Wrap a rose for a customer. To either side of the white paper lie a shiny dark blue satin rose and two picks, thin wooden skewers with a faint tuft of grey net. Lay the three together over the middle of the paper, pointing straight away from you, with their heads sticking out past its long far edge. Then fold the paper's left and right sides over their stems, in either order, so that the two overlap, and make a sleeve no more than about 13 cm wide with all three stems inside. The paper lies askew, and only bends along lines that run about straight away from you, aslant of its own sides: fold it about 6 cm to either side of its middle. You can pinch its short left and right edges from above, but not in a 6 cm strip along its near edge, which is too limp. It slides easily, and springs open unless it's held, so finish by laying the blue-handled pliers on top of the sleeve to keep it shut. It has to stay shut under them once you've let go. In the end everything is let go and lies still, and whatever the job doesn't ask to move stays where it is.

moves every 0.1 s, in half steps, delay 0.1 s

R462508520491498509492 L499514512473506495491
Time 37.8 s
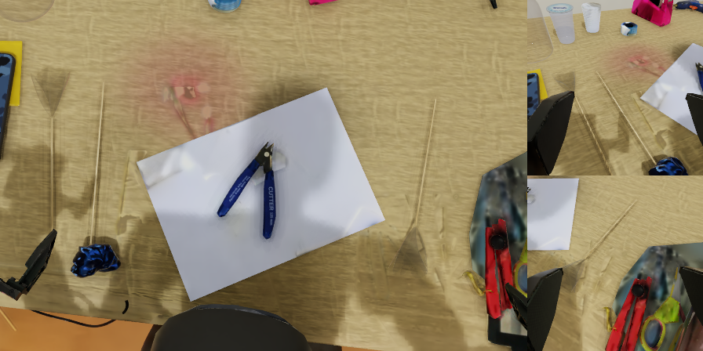C582 R594667244465556575592503540082e577651180 L442669261546529584588497453082e448676196

R424516538482494518492 L500528522449512491491
R393522551476490525486 L499540528430514487485
R389526552477492527490 L501548526428510483489e413424551
R388530546476494523486e519508548 L501548526428508485484e426422560
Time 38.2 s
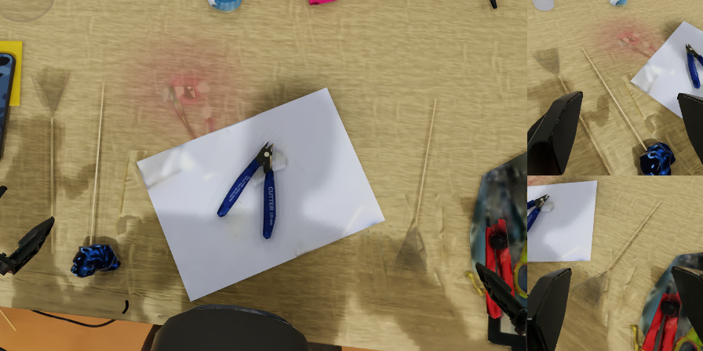C582 R582669250458559569590516541068e579651184 L442673265553550568584481449067e436669202

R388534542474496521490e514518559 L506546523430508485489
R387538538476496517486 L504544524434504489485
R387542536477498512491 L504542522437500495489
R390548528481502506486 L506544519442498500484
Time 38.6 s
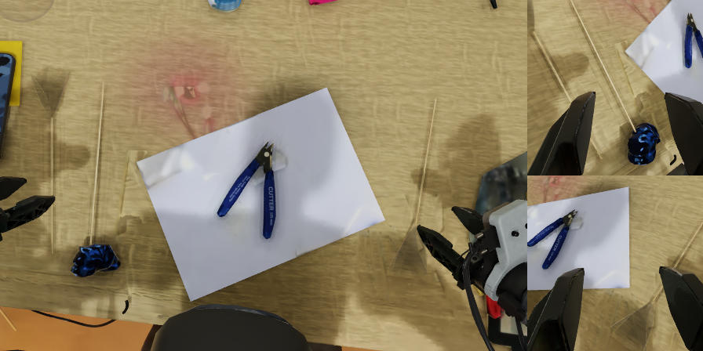C582 R563673260450560563587530540050e580656195 L442681270559570540579457457048e426656214

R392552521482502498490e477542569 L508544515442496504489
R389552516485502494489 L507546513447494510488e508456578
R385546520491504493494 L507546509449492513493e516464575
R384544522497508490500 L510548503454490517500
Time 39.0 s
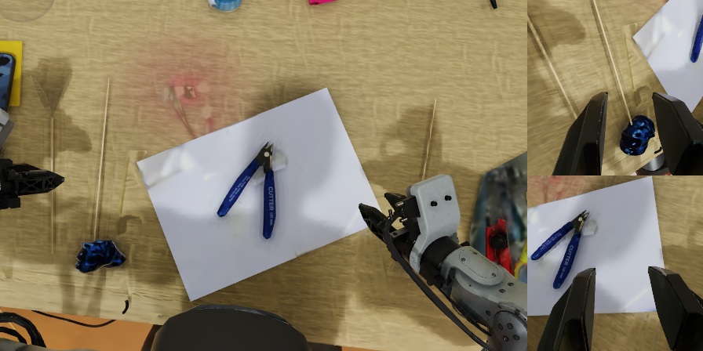C582 R546682266455566560589531533035e576665207 L445687274557581517581449472031e427648230

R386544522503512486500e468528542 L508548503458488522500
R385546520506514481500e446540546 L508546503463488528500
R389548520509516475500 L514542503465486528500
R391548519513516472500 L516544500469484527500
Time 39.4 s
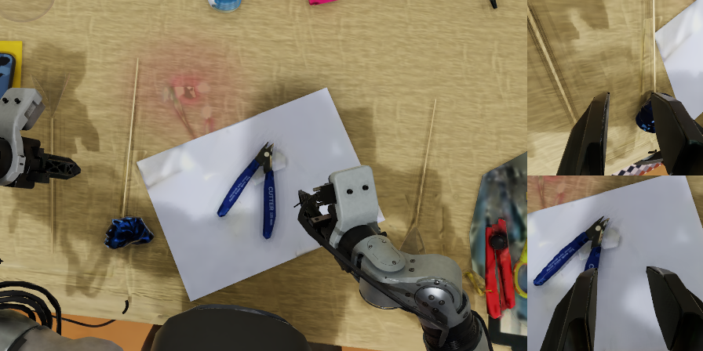C582 R527690271467569564594523524033e568671214 L448694277544590501589457487029e431644242

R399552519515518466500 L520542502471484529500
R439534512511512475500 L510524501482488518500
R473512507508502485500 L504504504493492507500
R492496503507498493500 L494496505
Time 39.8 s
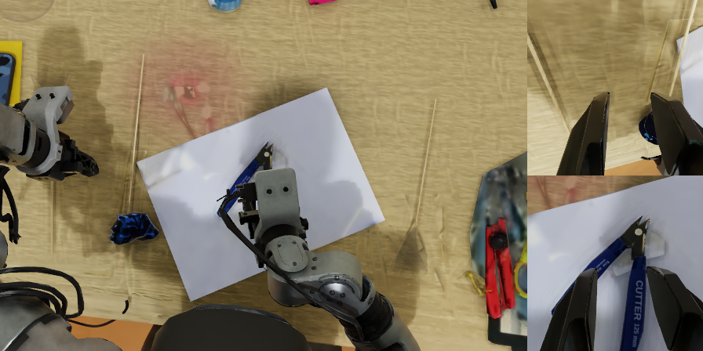C582 R513699273484570570599508514033e553678218 L450701276530595488595470499029e437643250

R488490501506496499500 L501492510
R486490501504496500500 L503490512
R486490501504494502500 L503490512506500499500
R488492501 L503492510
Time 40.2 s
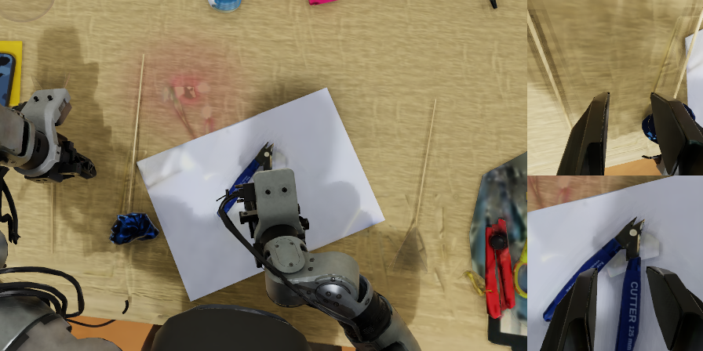C582 R513699274486569571599506514033e553678218 L450701277529595488595470500029e437642250

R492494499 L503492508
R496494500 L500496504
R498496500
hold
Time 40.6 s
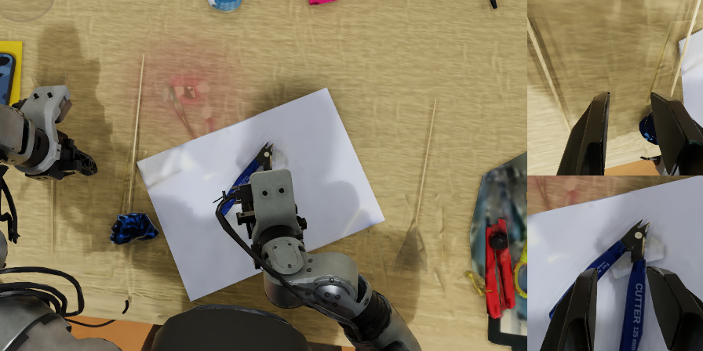C582 R512698274484568571599506516033e553678218 L450700278530595490595470500029e437642250

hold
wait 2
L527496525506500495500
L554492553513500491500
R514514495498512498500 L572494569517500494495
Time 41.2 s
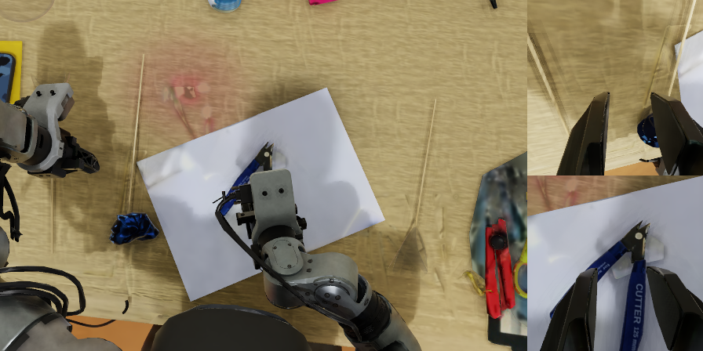C582 R512698274484568571598506516033e553678218 L453700280531595491595469498029e438643251

R527530489495522494500 L574500571518500500495
R521540492496518496500 L562506558514500503500
R512544497498510498500 L547510545513500505500
R504542502 L523526526506498503500
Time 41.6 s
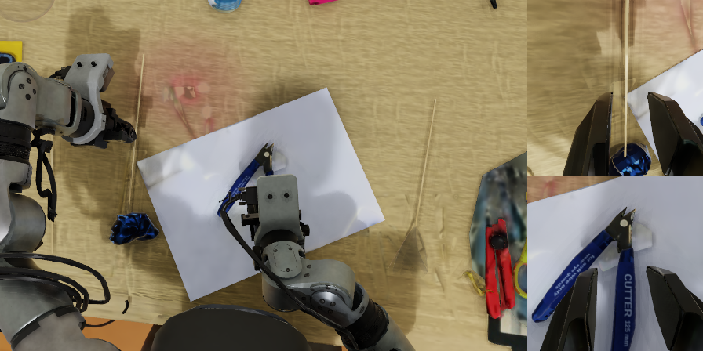C582 R515702273491569572600505507033e552679215 L465701291531595500595469494025e446645256

R502538502 L511536513
R502530504 L498540504
R502526502 L496540500
R502520500 L498528502
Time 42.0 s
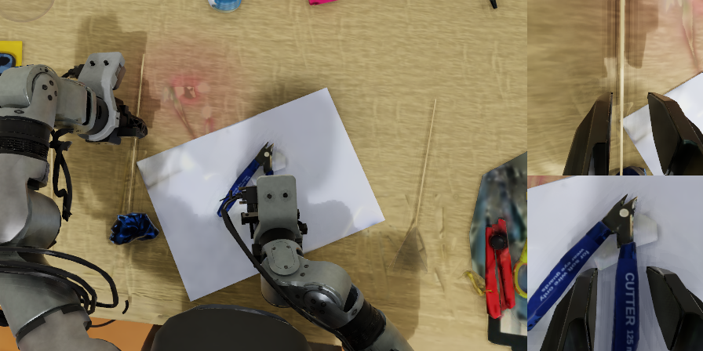C582 R515708274492569572600505507033e553679214 L467706293532595502595468495025e448647258

R502514500 L498520500
R502510498498500498467 L498510500500502504475
R502508498498500498467 L500506500500502502475
R502506498498500500482 L500502500500502502489
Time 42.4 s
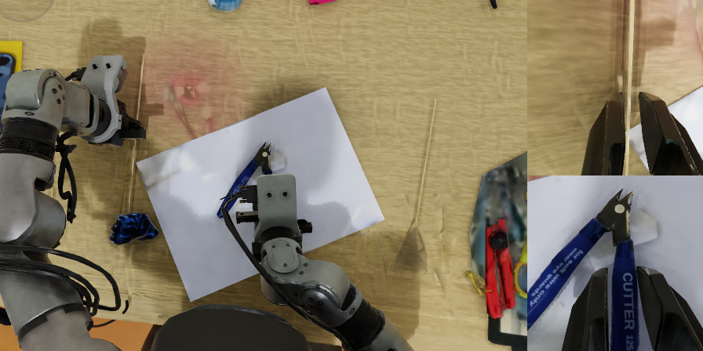C582 R515709274492569572600505506018e553679214 L467709293532595503595468495007e449648258

R502506498498500498484
R502506498498500498484
R502506498498500498484
R502506496
R502506496
R502506496
R502506496
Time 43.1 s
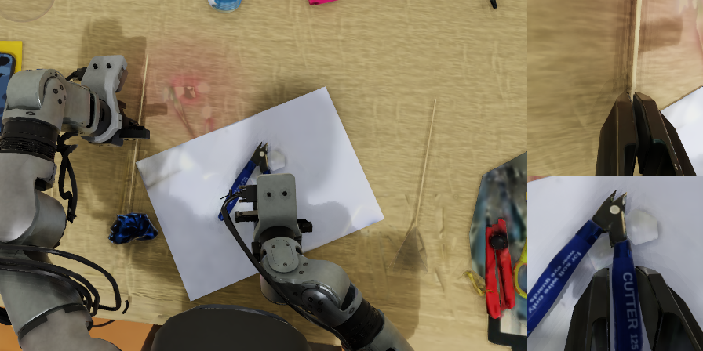C582 R515709274492569572600505507017e553679214 L467709293531595503595469495002e449648258

R502504496
R502504498
R502504498
R502504498
R502504498
R502504498
R502504498
R502504498
R502504498
R502488498 L500486500
R502474498 L500472500
R502448498 L502450500
R496424502 L504434504
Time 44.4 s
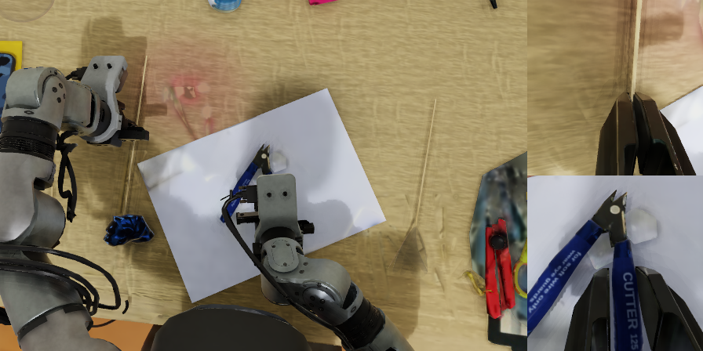C582 R516708273494571570600502507017e553679215 L466707293528596501596472494002e449647258

R506432495505472493490 L526442499512538503499
R522458480504446481490 L546458493523576510499
R533476468503428474490 L549472491528602519499
R523476465502422478490 L545478489526606521499
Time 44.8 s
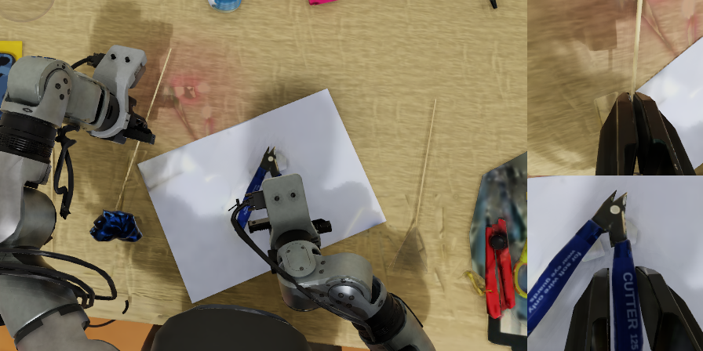C582 R521701270485573567595491531017e561674218 L473698291526597501588477457002e448643258

R520478464502422482490 L544482493524606522499
R522480461500424484490 L545488489522608522499
R522482463501424490490 L547492489518610520499
R516484462498424498490 L549496491516610518499
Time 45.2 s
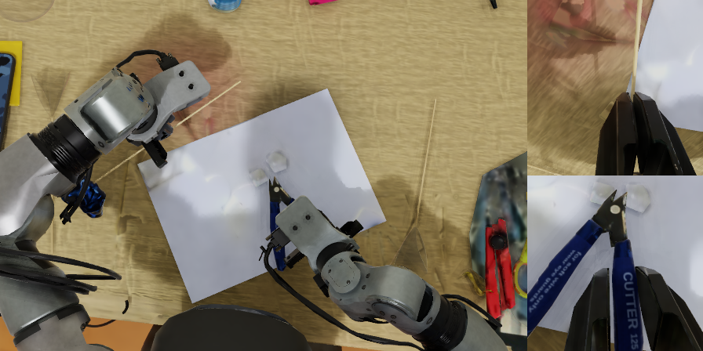C582 R528701262469579553572483567017e575663217 L480695290516599501551493414002e451638260

R512486461497422506490 L550498493514610517499
R506486457494420515490 L548502493512610515499
R511492455488420521490 L552504495509612513499
R515494454487422526490 L552506497507612513499
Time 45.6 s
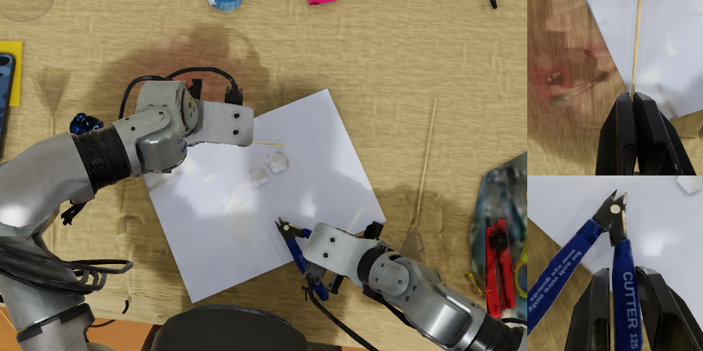C582 R534701253449581528537491592017e585646212 L490695288507600500486501401002e455634262

R521496450483422532490 L554508498507612511499
R527498447484424536490 L553508505507610509499
R521512468492452523490 L553510505505612508499
R511526491501476512490 L553512507505612508499
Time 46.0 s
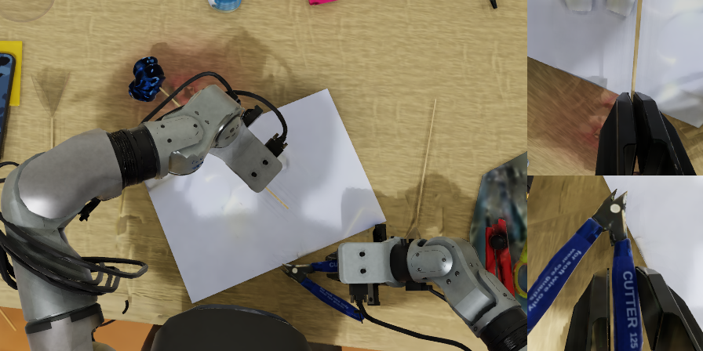C582 R538704243428569489492508599017e585646211 L501698286501600500420501440002e464635264

R505526506504492504490 L551516505503610508499
R503524510506496501490 L549518505501610508499
R505512512506498499490 L527526507500570504499
R501506512506498499490 L503536512500528502499
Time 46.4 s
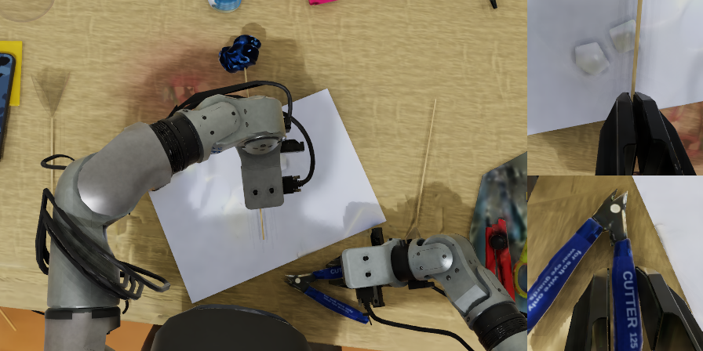C582 R538709242428568486489508599017e584651211 L511701286498600500400498494002e473639264

R501500512 L491534511
R501498510 L499526508
R501496510 L497512510
R501496510 L499504508
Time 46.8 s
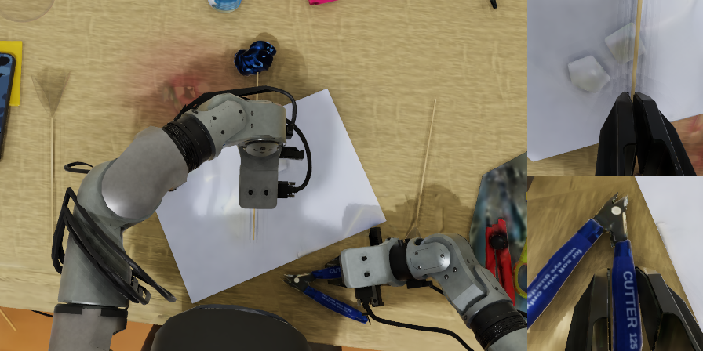C582 R538710242428568486488508599017e583651212 L511707286497600500400497502002e477643264

R501496510 L499500506
R501496510 L498500504
R501496510 L498500504
R501496508 L498500504
R501496508 L498500504
R501496508 L498500504
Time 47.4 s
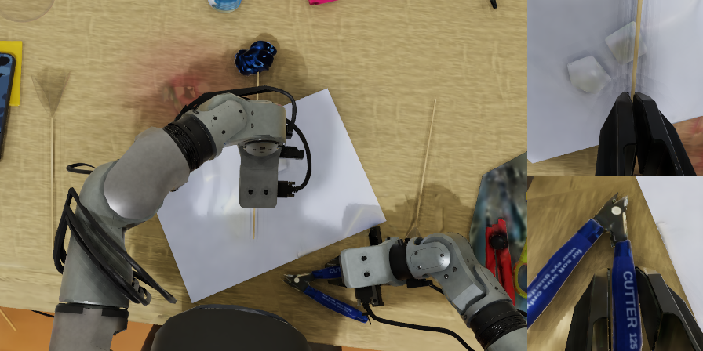C582 R538710242428568486487507599017e583651212 L511708287498600500400498502002e477643264

R500498504
hold
hold
hold
R500496498500500502514 L502498500500500500517
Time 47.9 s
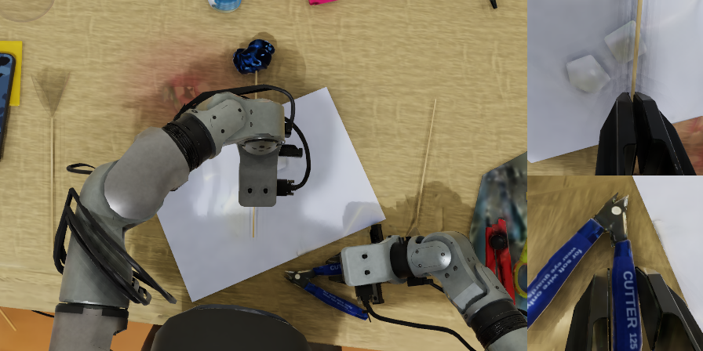C582 R538710243428569488488506599017e583651212 L510708287497600500400497501002e477643264

R500496500500500502513 L502496500500500500517
R500476500500500502510 L502480500500500500512
R500462498 L502466500
R501446506 L486454497
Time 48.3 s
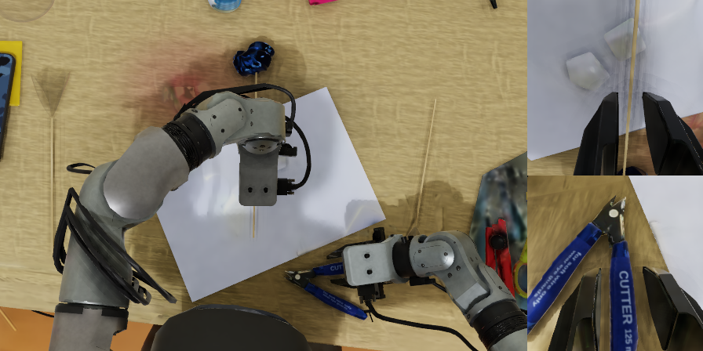C582 R539708243428569488489505599028e584650212 L510706288497600501400497501017e476642264

R503444514 L471450493
R517462528505474469500 L445464490491500495500
R528482537509450435500 L432480483483502494500
R543498546510432419500 L406492482479502494500
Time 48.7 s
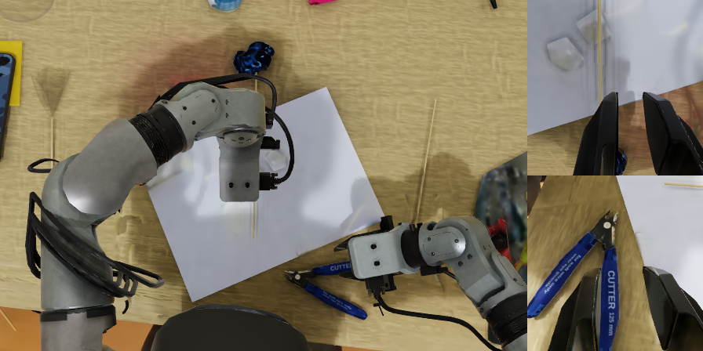C582 R540699248437576484479504598028e584645215 L502699288497600500400497499017e468638264

R559508544501430417500 L387496480479502494500
R570510551496430428494 L377496479485502495500
R578508554495430434494 L377496479489504495500
R578508550493428450495 L373498479496504496505
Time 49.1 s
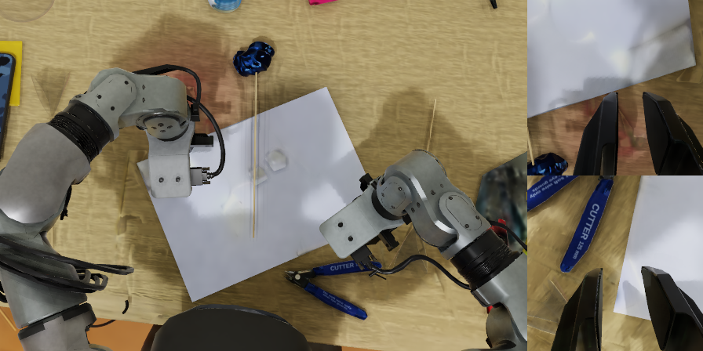C582 R547698258486595470442516580025e578644232 L480699286500599490400499496017e453637261

R577508546492430463500 L371502479500504498505
R577512540492432477500 L367502482506502499500
R577506544497432486500 L368504484510504501500
R575504546500432496500 L366504484514502503500e448506449
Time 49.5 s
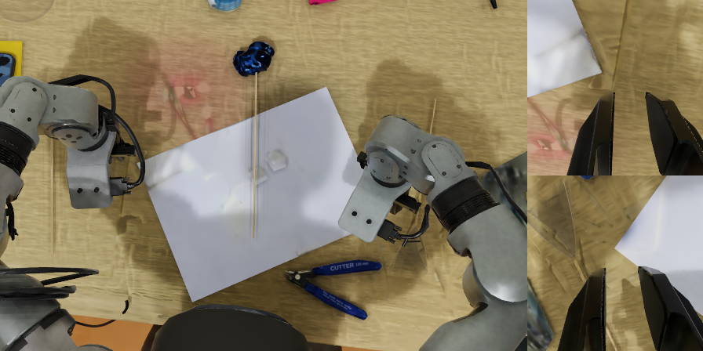C582 R559699267518594469418531547022e569640243 L457699282501600491400501496022e441636253

R575500548502432500500 L360504485517502504500
R555498528500456498500 L411498493512502503500
R541492504495482494500 L458494502508504503500
R520494498 L492498499
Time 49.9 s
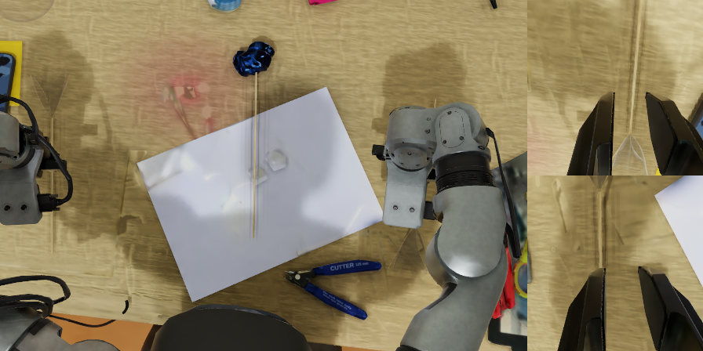C582 R567701274525594478406529517022e561641249 L437700280500600499400500496022e434636246

R508494503 L493500495
R507494505 L495500494
R505492506 L495502494
R506494503 L498502496
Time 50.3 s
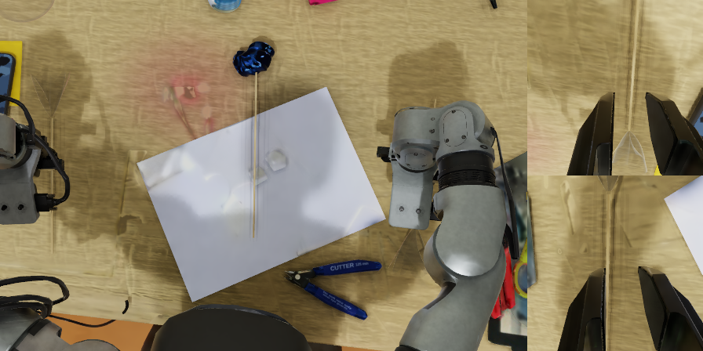C582 R568700274525594478406529516022e561641249 L437699280500600500400500497022e434636246

hold
hold
hold
hold
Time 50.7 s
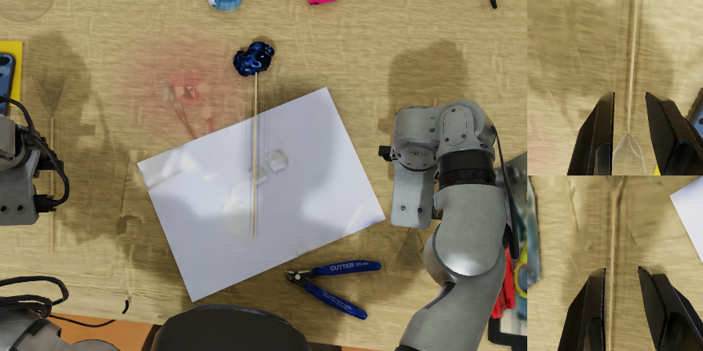C582 R569700274527594478406531516022e561641249 L436700280500600499400500497022e434637246

R511520487502502500500 L494520497
R521540472502504500500 L489542491
R517550474 L491550495
R507546487 L500546502
R506532495 L500534504
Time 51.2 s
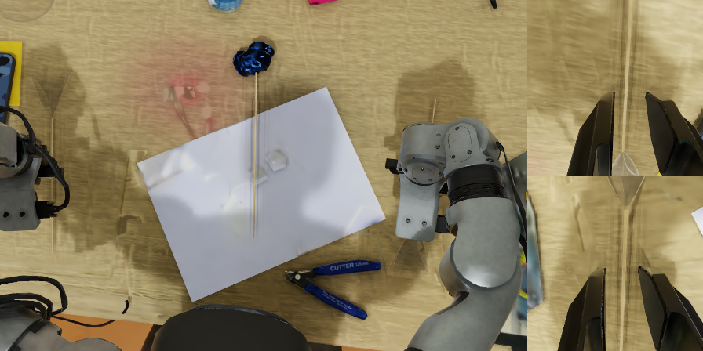C582 R572706270526594478407531519022e565643246 L435706279501600499400501497022e433639245

R506526495 L496526500
R506518495498500500495 L496518500
R506514495498500498495 L498514500
R509514493498500496489 L498510500
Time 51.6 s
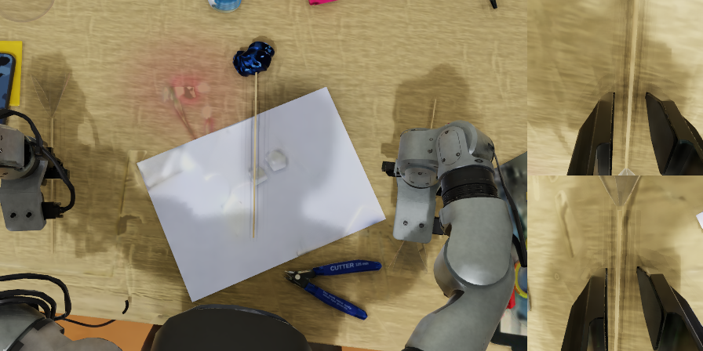C582 R572709271525594479406529518017e564644246 L435710279501600500400501497022e434641246

R511516491498500496491 L498508498
R513514491497502494489 L500508498498500502478
R515512488497502494494 L500508498498500502478
R513512487497502494500 L504508496498500500491
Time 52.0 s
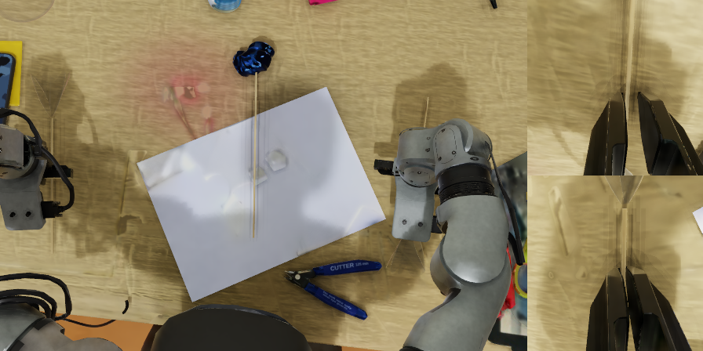C582 R572710271524595479406528517002e564644246 L435710279500600500400500497006e434641246

R513512487497502494500 L501508494
R511512487 L501508494
R511512487 L501508494
R511512487 L501508494
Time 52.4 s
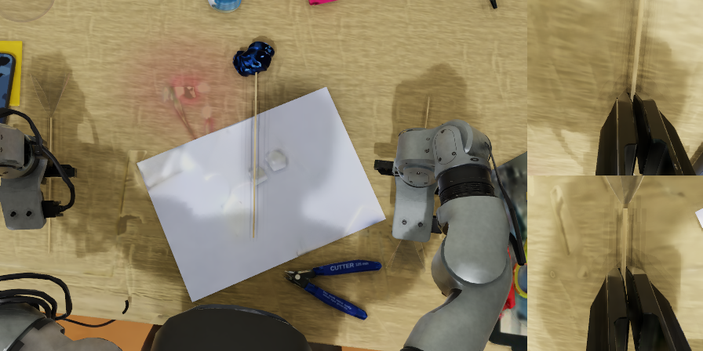C582 R572710271525595480406529517002e564644246 L435710280500600500400500497002e434641246

R511512487 L501508494
R511512487 L501508494
R511512487 L500508496
R511512487 L499508494
R511512487 L499508494
R511512487 L501508494
R511512487 L501508494
R511512487 L501508494
R511512487 L501508494
R511512487 L501508494
R511512487 L499508494
R511512487 L499508494
R507490489 L500486496
R505468493 L502464496
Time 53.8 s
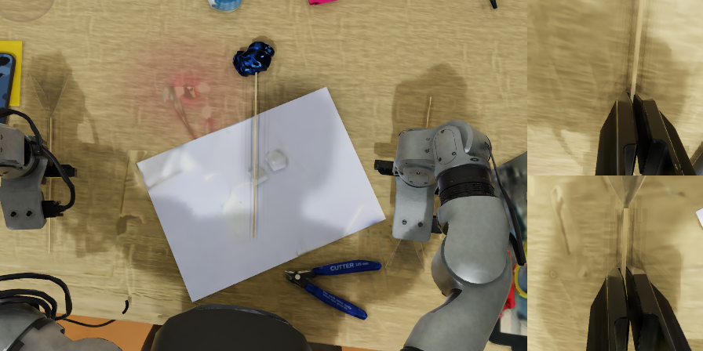C582 R573709271527594480406530518002e564644246 L435710280500600500400500496002e434641246

R495446494 L516438498
R488436499 L532424501
R477450506512536517499 L565444503502500496499
R465468514523572530499 L585468503506500495499
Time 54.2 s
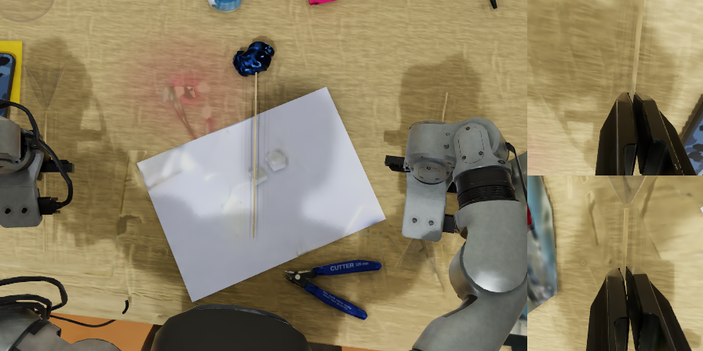C582 R574700271527594479408532522002e568640244 L437701280498600500400498496002e433637245

R458480522526600537499 L613486504508498495499
R453482527522606540499 L627488507510498497499
R451482531514610539499 L640490507508496495499
R453482531508610539499 L641490505506496495499
